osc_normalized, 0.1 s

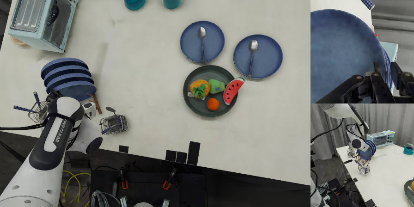R 575 332 215, 61 71 -34, 18 30 94, 21. Camera 421 -205 926, 13 15 -98, -2 -99 -15

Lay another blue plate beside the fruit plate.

[0.000, 0.000, 0.000, 0.000, 0.000, 0.000, 0.59]
